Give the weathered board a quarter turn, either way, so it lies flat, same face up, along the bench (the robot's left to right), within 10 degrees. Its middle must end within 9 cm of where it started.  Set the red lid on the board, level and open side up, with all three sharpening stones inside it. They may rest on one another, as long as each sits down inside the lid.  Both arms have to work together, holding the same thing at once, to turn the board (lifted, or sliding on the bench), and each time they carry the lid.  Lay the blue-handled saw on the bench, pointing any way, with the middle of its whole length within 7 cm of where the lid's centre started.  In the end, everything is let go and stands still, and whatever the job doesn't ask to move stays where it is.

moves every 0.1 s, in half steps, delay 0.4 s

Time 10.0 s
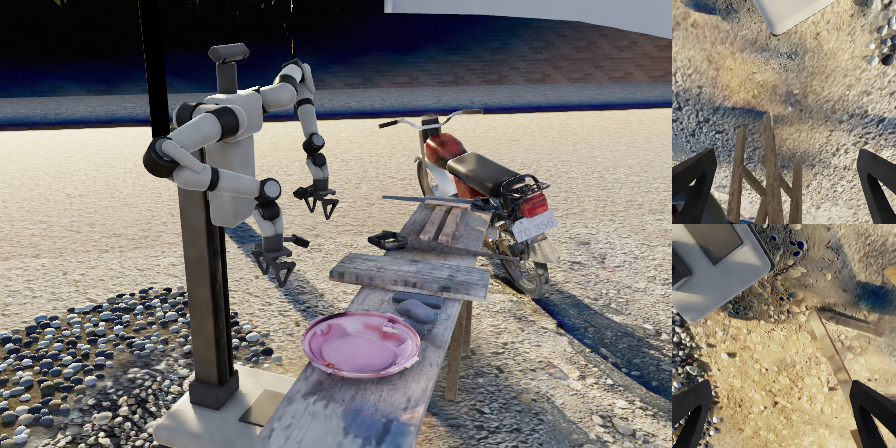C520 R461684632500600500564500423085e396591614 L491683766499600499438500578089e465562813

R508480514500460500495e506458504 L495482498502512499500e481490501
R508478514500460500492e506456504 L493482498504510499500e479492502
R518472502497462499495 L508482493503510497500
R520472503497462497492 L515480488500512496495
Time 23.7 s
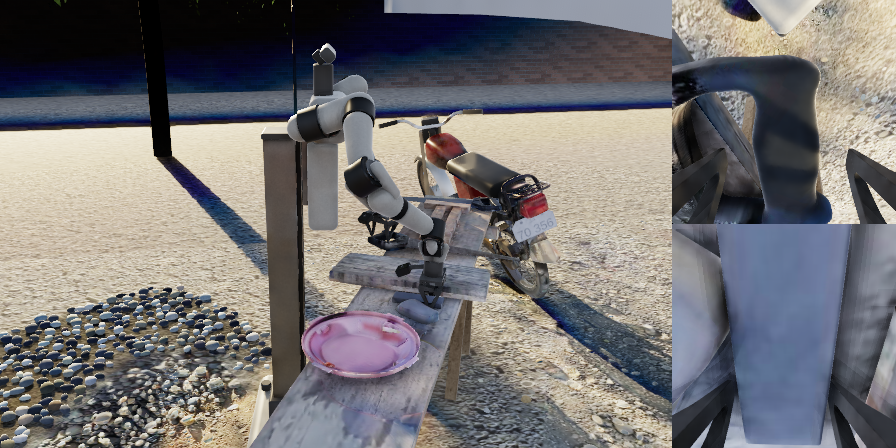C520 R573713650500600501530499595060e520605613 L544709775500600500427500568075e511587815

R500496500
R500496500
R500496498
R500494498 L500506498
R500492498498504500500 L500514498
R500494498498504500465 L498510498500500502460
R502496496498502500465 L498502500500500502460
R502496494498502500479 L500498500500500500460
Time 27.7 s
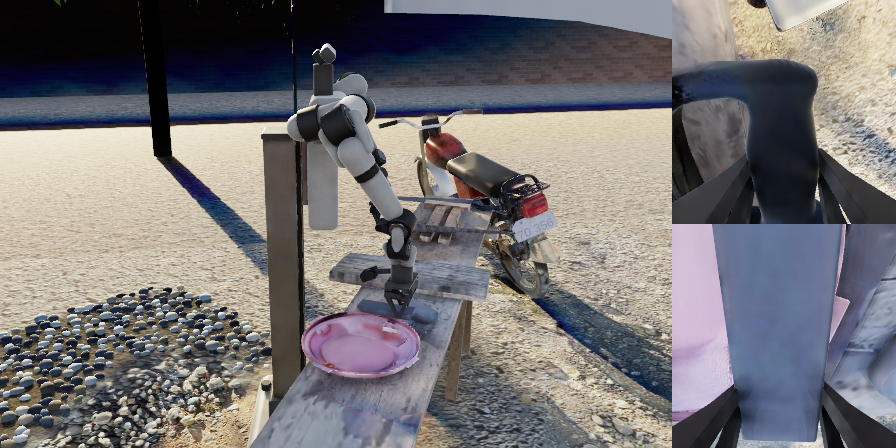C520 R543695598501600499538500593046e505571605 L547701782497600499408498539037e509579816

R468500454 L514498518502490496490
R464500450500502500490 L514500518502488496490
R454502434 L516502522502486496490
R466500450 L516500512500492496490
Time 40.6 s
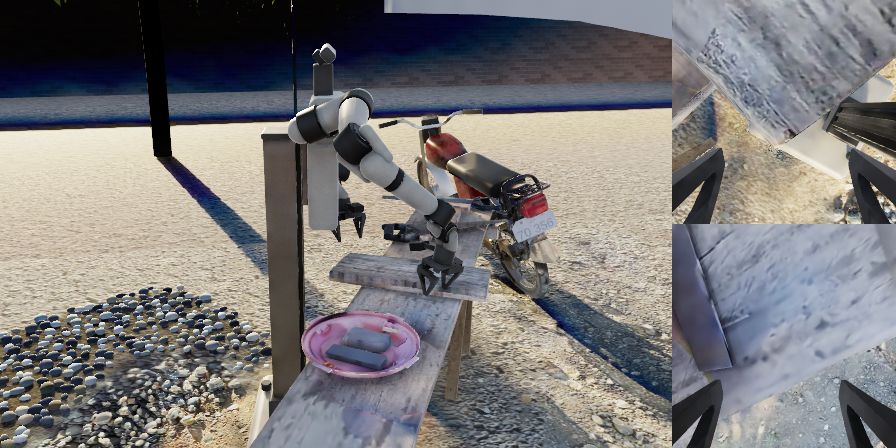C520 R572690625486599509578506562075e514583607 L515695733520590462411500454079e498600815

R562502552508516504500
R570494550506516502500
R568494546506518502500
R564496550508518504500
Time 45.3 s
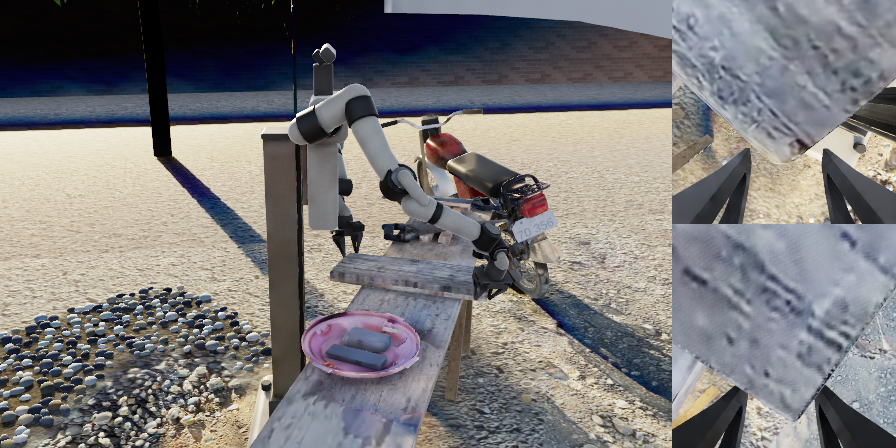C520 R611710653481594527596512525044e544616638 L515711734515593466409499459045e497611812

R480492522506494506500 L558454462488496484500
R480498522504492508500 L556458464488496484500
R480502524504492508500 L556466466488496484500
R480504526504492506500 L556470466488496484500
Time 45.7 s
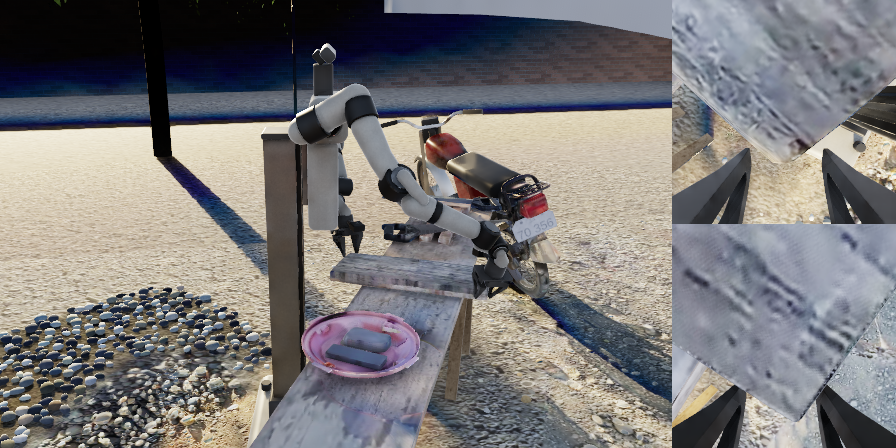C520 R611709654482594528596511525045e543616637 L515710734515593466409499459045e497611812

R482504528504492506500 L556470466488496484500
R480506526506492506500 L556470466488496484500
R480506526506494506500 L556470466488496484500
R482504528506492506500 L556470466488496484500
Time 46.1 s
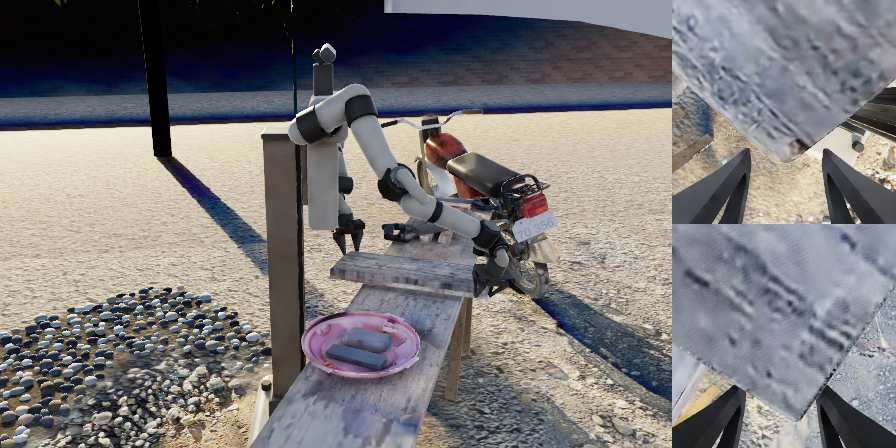C520 R611708653481594527596512525045e543615636 L515709734514593466409499459045e498610812

R482504528506492506500 L556470466488496484500
R482506526504492506500 L556470466488496484500
R482504528504492506500 L556470466488496484500
R482504528506492506500 L556470466488496484500
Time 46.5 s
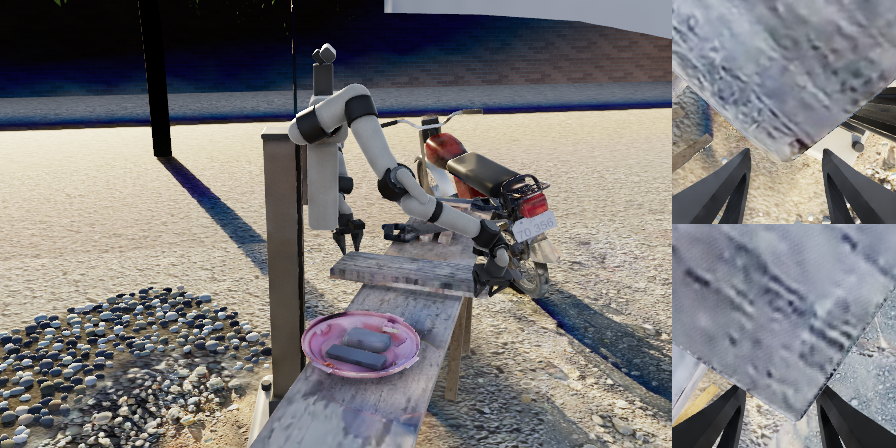C520 R611708653481594527596512525045e542614635 L515709734514593466409499459045e498609813

R474498528506494506500 L564458466488500482500
R466490530506496508500 L572446468488502480500
R452486524508502508500 L582438470486508480500
R438490520510504510500 L590436470484514480500
R424504512510508512500 L596444478484520480500
R416512510510514512500 L600452478482524478500
R408516514512516512500 L604456478480528478500
R404512522514516514500 L606460478482532480500e538464500
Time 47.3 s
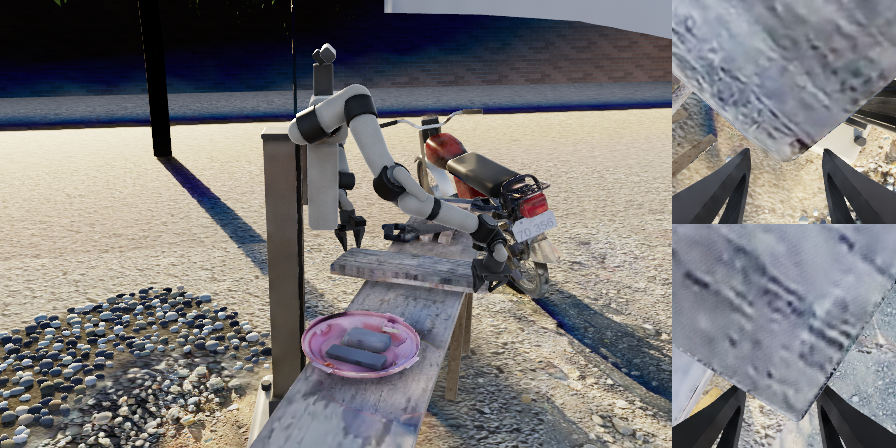C520 R609702652484594529598510519045e537612628 L518705737511593466406498465045e500605814

R402510530514518514500 L606458474482532480500e538470498
R404508534516518512500 L606458464482534480500
R404504536516518510500 L604458452478534482500
R402504544518518510500 L596460446478536484500
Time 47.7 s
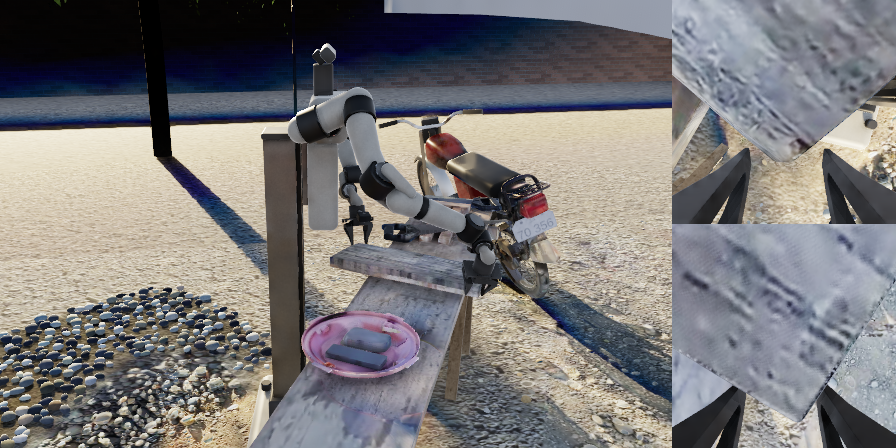C520 R599702644490594532599511500045e528607618 L525704744504593463401497484046e504596816

R402502552520518510500 L590462442478536486500
R406500558520518510500 L588462434478536488500
R410496564522518510500 L586462428476536488500
R414494568522520508500 L584464424476538488500
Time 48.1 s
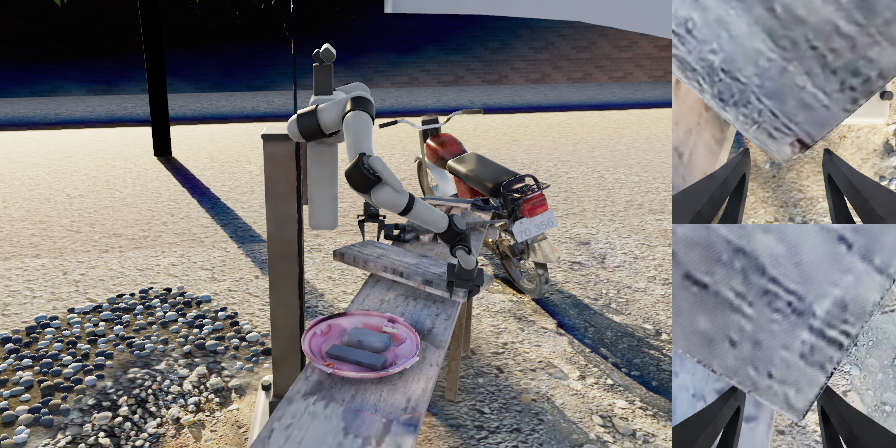C520 R587703637498594533597510478045e519600611 L537705751497593464400498505046e508591816

R416492574524520506500 L578466418476538490500
R420490578524520504500 L574466414476538492500
R426488584524520504500 L570468408476538494500
R434484588524520502500 L570468406476538494500
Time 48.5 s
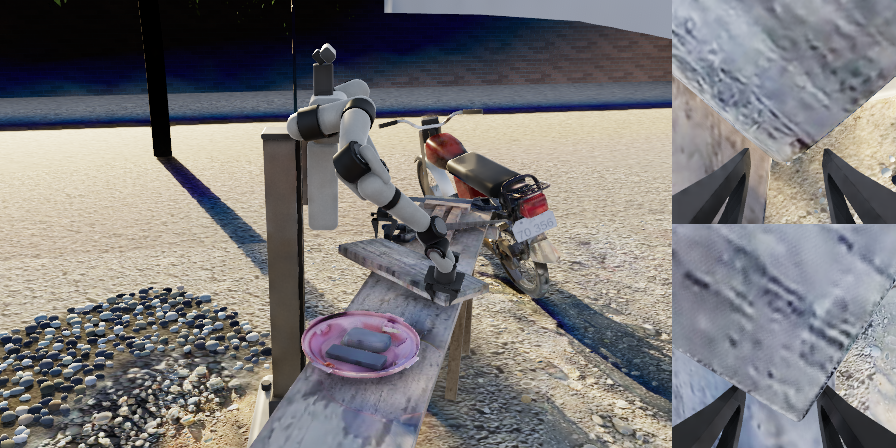C520 R574703633505594533590510458045e512592607 L548705756489593465403498526046e512592815

R440482592526522498500 L566470400476540494500
R446480596526522496500 L564472398476540494500
R450480598526522496500 L560474394476540496500
R456478600526522496500 L557476392476538496500
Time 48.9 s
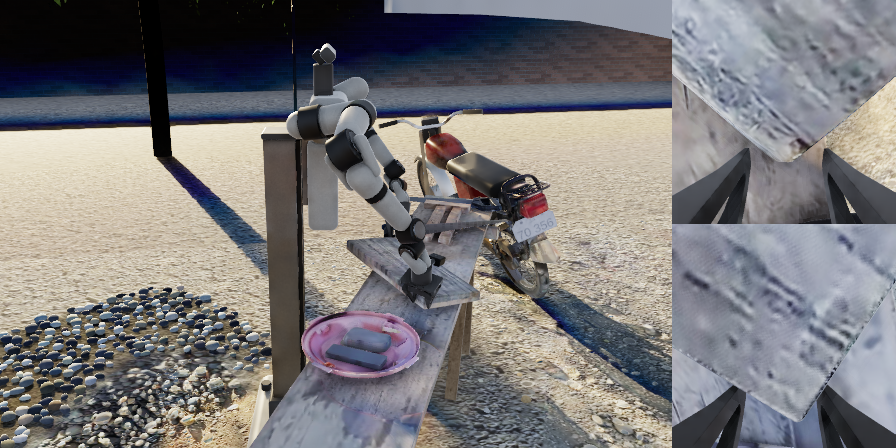C520 R559704632510595531579511440045e507584605 L561705757481593469411497546046e518597812

R462478602526524494500 L553478388476540496500
R466476602526524492500 L553478386476540498500
R474474604524524492500 L553478382476540498500
R476476602522526492500 L553480380478538498500
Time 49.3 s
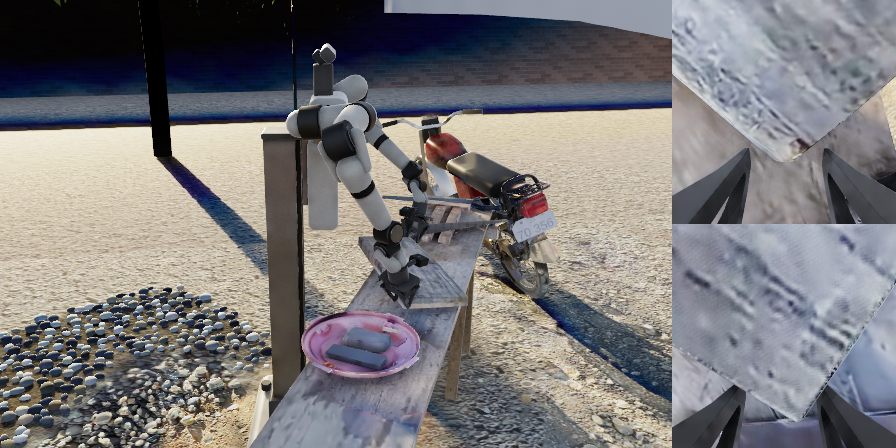C520 R546704634517594528565511425045e504580605 L574705756475593474423498564046e526604806

R484476600524524488500 L547480380478536498500
R490476600524524488500 L545480382478536498500
R502478594522520488500 L537486388478530498500
R512482590522516488500 L529490392480526498500
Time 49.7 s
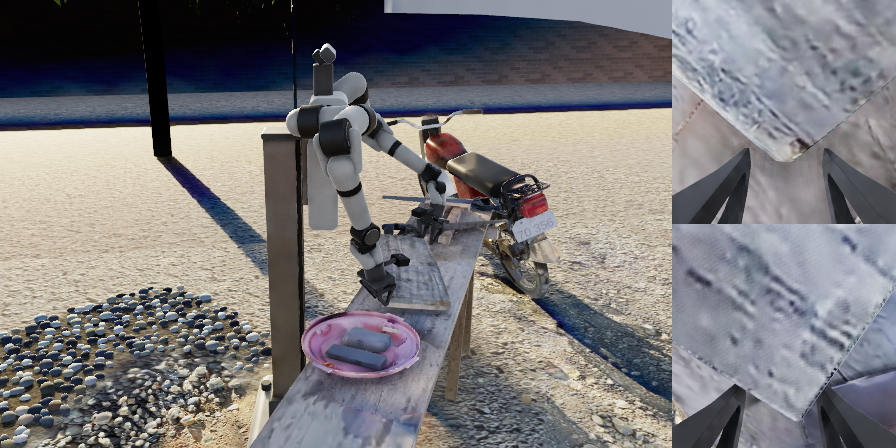C520 R532704639522594524548511413045e502579605 L586705752470593480439498579046e535610797

R524486584522510486500 L518494402482520500500
R530488582522506486500 L510494410482516500500
R540490574520502486500 L504498418480510500500
R544492566520500486500 L498500422480508500500
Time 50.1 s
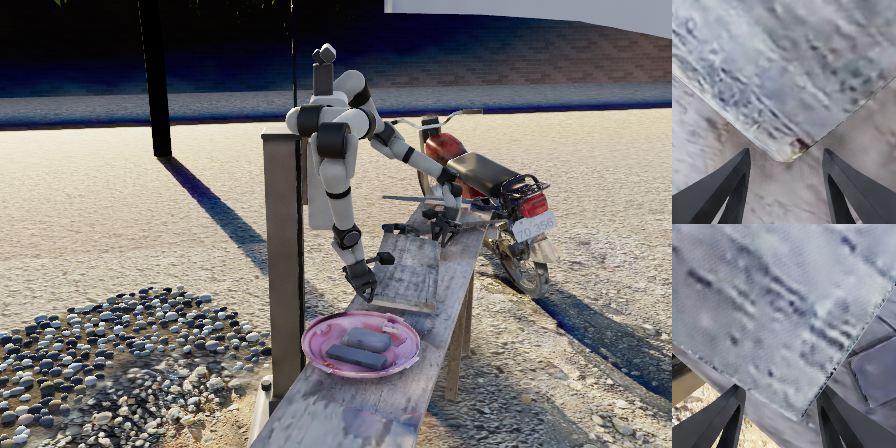C520 R523705644526594521533511406045e501581605 L595706746468593484453498588046e544614785

R544492562518498486500 L496500424480506500500
R544490558518498488500 L496500426480504500500
R540490554516498488500 L494500430482504500500
R538490550516498488500 L494500434482504500500
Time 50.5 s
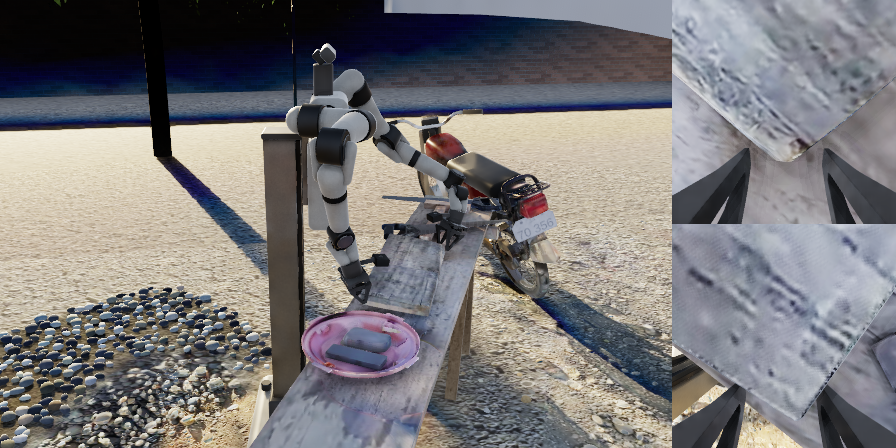C520 R521707646527594520530512405045e501584605 L598708745467594487457497590046e548615778

R536488550516498490500 L494498434482504500500
R534488548514498490500 L494498438484504500500
R532490544514498490500 L496498444486504500500
R532490542514498490500 L496498444484504500500
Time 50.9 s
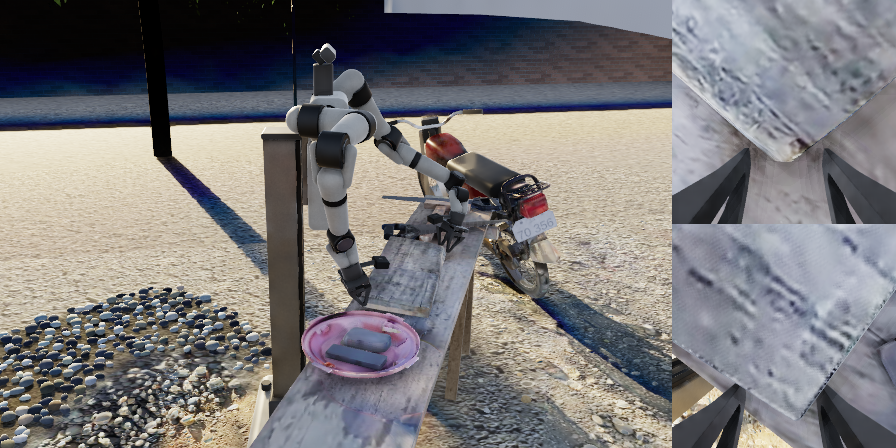C520 R521709646527594520530512405045e501586605 L598709745467594487456498590046e549616776

R532488542514498490500 L494494444484504500500
R532486542514498490500 L494494444486502500500
R534486542514498490500 L496494444486502500500
R534486544514498490500 L496494446486504500500
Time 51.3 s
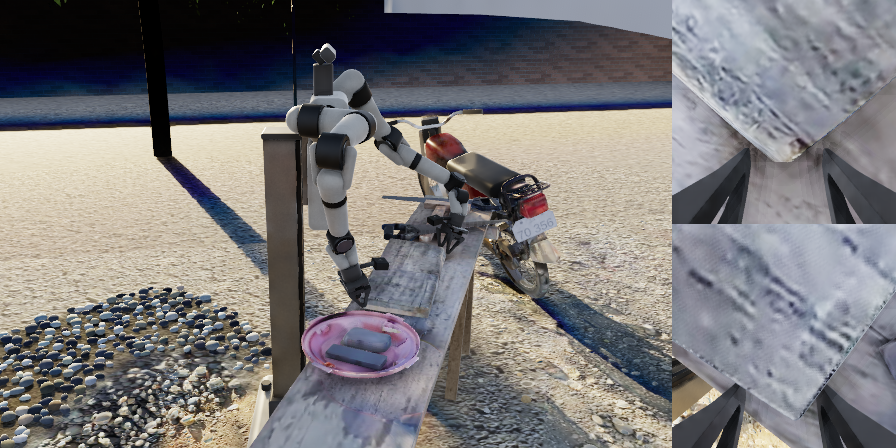C520 R521709646527594520530512405045e500587605 L598710744467594486457498590046e549616775

R532486544514498490500 L496494446486504500500
R534486542514498490500 L496494446486504500500
R534486544514498490500 L496494446486504500500
R534486544514498490500 L496494444486502500500
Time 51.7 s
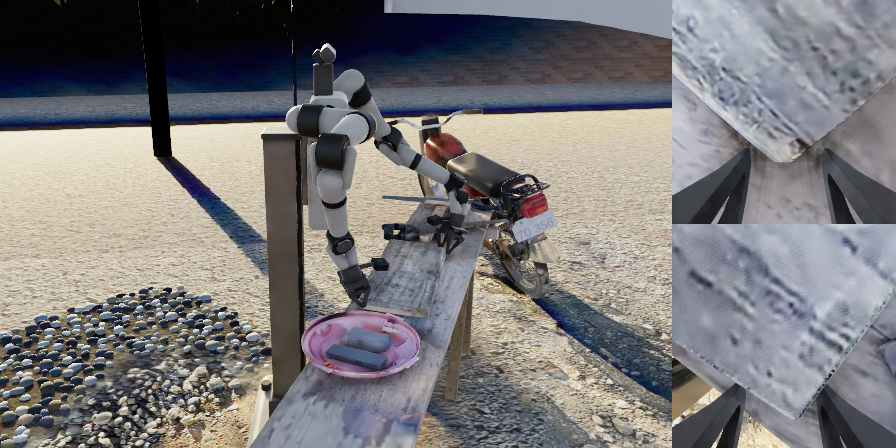C520 R521709646527594520530512405045e500587605 L598710744468594486457498590046e549616775

R520490526508498492500 L498494458488502500500
R506494510504500496500 L502494470492500500500
R498496498502500498509 L506492480492500500509
R488498486500500500509 L508492490494500500509
R488484488498498500516 L506480490496500500515
R494468490498498500512 L500470494498500500510
R504442492500488502507 L496436484500502498506
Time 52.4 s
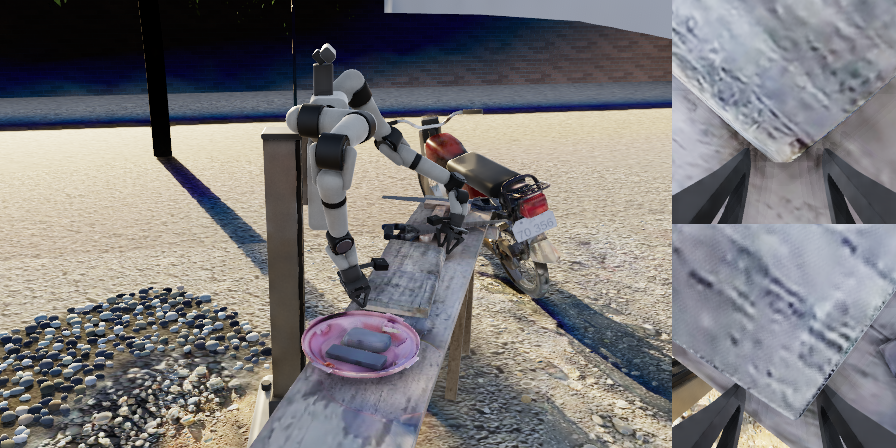C520 R521709646528594521529512405046e500586605 L598710744467593486457498590047e549616775

R520422484498478500500 L492410476502504496500
R524434476496474500500 L488412460500506494500
R520456476496474502500 L484436466504506492500
R518466482496472502500 L474452470506506494500
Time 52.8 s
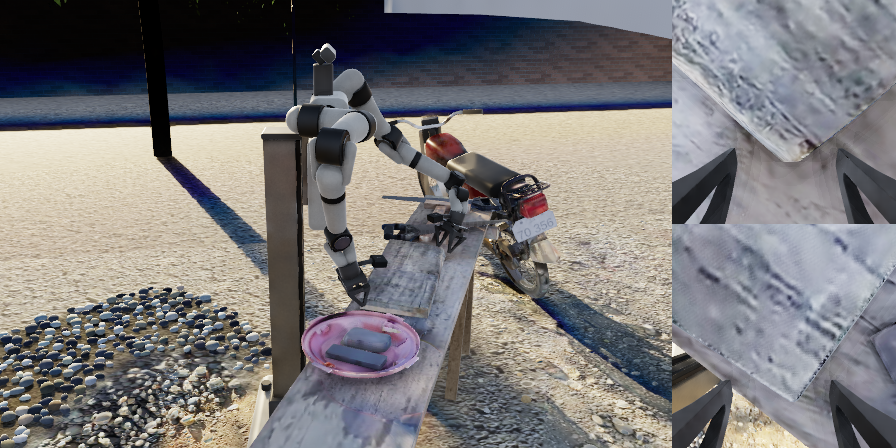C520 R520704645527594522531513406063e501580605 L597705742467593485456499590064e548613779

R512476488498482500500 L480472480
R514482488498482500500 L478484472504506494500
R514482488498476502500 L472488458506506492500
R520478484496472502500 L464484438504512490500
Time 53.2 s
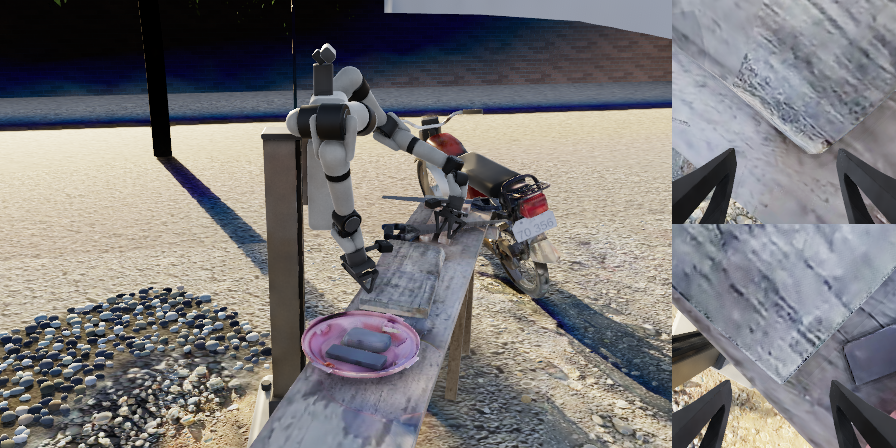C520 R523693642521595524548512413063e501568607 L593690732471595486461502592064e545606788

R512486488498482500500 L480490458502508492500
R510490490498484500500e488490504 L482490458502508492496
R512490490498478502500e488490504 L474494446502508490500
R524488486496472500500 L462490426502512488500
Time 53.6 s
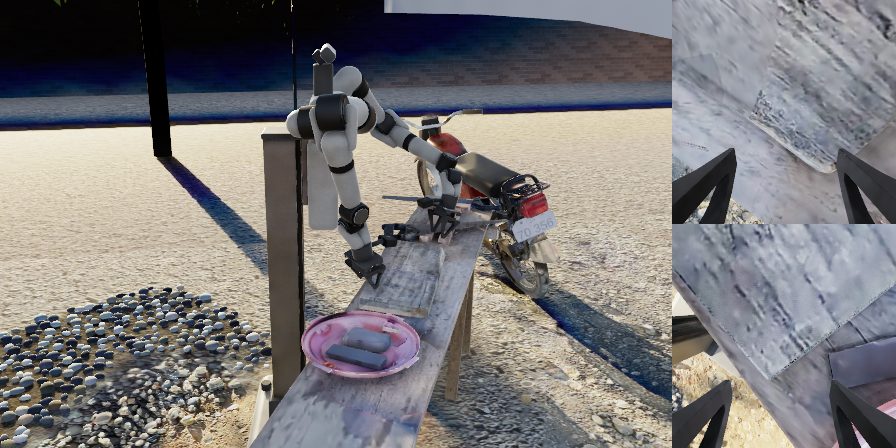C520 R527690640517595526560511421063e500563608 L587688725474596491465500594064e544604790

R522492492498482498500 L476492446500508492500
R510496490498482500500 L480492450500508492500
R510496488496476502500 L476494446502510490500
R516494486496474502500 L462492428502514490500
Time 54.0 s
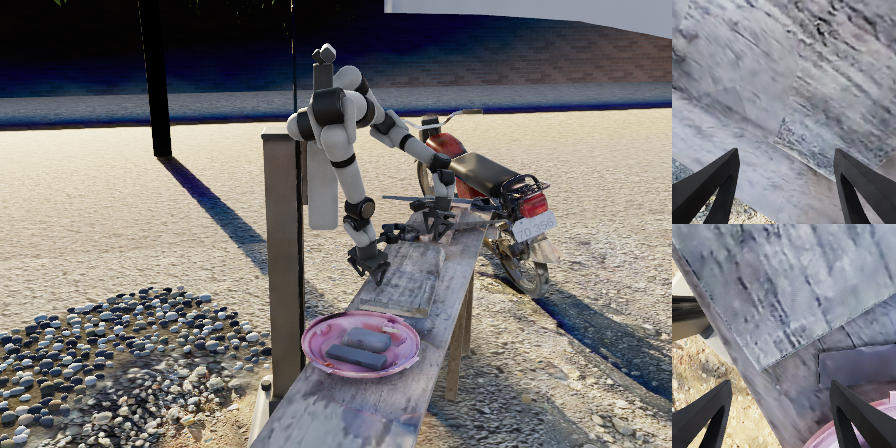C520 R529688638512596527570511430063e499560608 L581687716480598495470499595060e544605789

R510494490498482502500 L472492446500510494500
R508496490498482502500 L476492452500508492500e514496476
R510498488496478502500 L470496448502508490500e516498470
R516496484494474500500 L462490428500512488500
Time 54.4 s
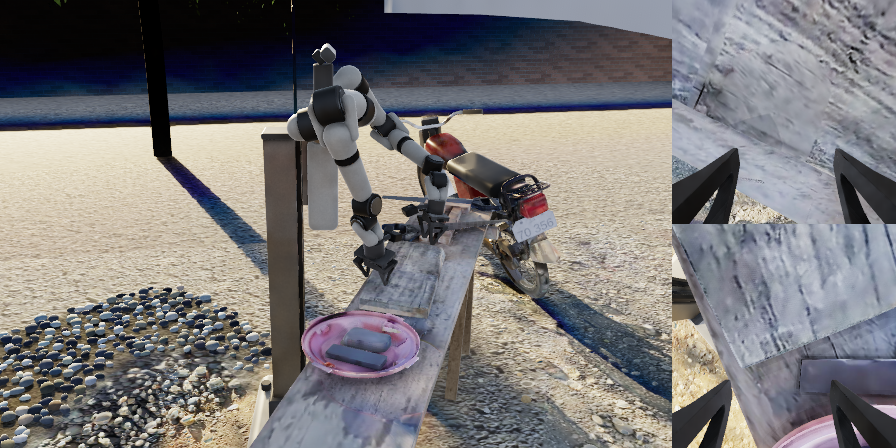C520 R532687637508596527580510440063e499560608 L576686705486599497476500597060e546606786

R508498490496482500500 L478486442498508492500
R508498490498482500500 L476490450500508492494
R510500488498476502500 L470496446504510490494
R516500486496474500500 L456492428502514490500
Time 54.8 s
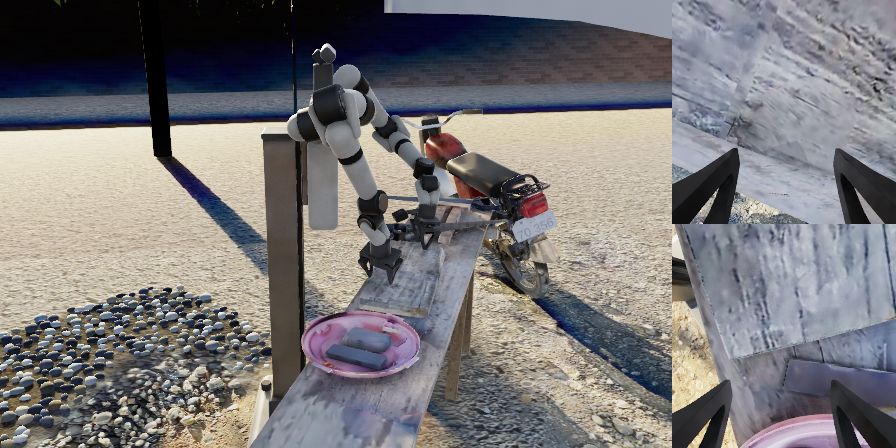C520 R534686635504596526587509452063e500559608 L570686696492600498481500598060e548607780

R510500494498484500500 L474488444498508494500e518494460
R512498492498476500500 L488496478e514484480
R518498486498464500500 L504498498
R524498482496460500500 L510500500
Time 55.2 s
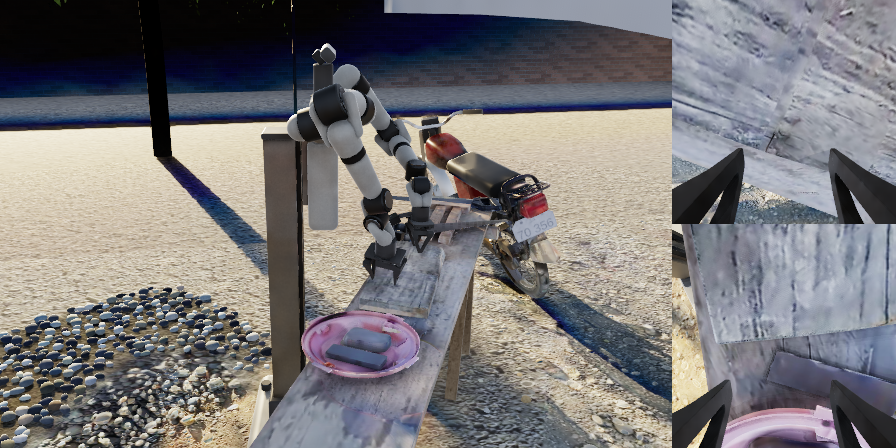C520 R536686633501597524593509463063e500559608 L566685687498600500486499599053e549609775

R520500484496460500500 L504500498
R518500486496460500500 L504500498
R516502484494460500500 Le508484494
R518500484496458500496 Le508482494
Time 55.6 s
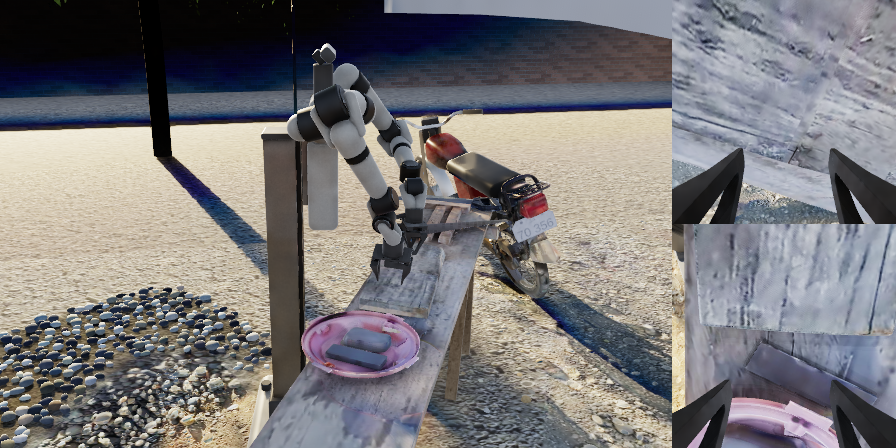C520 R541685630496598521599507485063e501560608 L562684683499600500490499599053e551608771

R518500482496460500500 L504496498
R518502480494460500500
R516502484496460500500
R518502484496460500500
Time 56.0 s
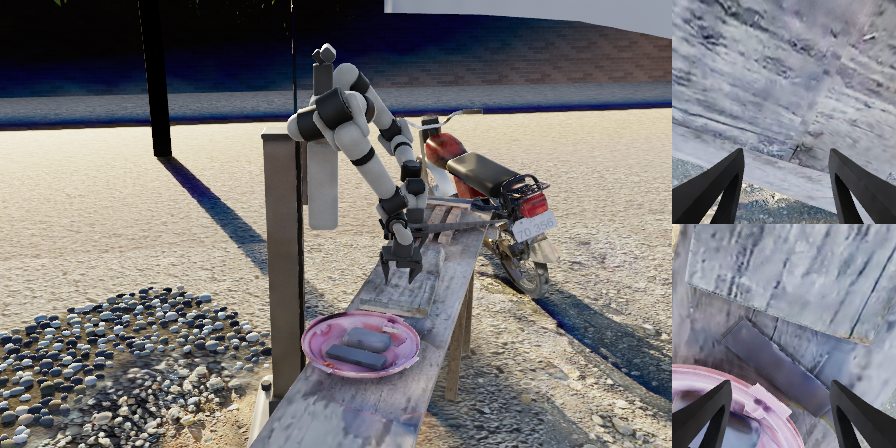C520 R546685627493598517599505514062e502562607 L563684683500600500489500599053e552607770

R516502480496460498500
R516502482496460498500
R516502482496460498500
R518502482496460498500 Le506486496
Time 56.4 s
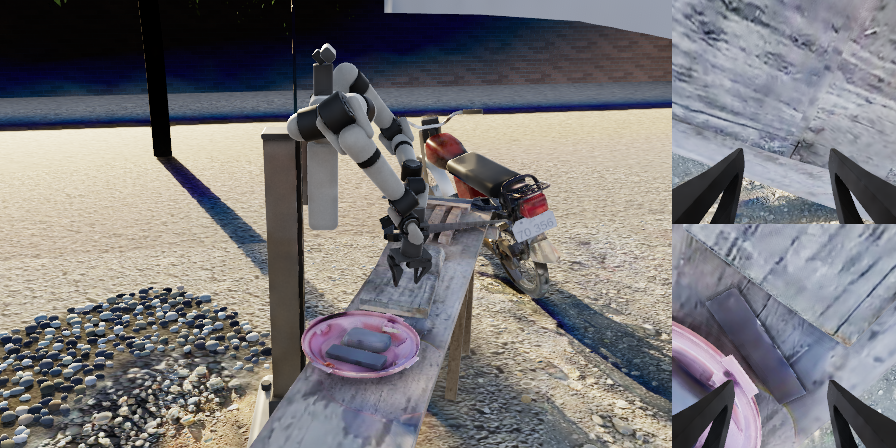C520 R551684623491599511591504541060e504564606 L563684682499600500489500599054e552606770

R518502482496460498500 Le506486496
R518502482498460498500
R518502482498460498500
R520502482498460498500
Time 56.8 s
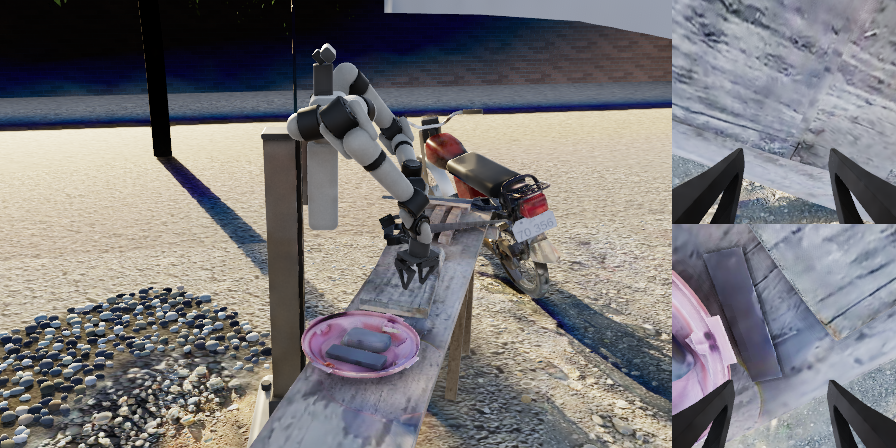C520 R556684620492599506576503565060e505567605 L563684682499600500489500599054e552606770

R520502484498460496500
R520502484500460496500
R518502484500460498500
R520502482500462496500
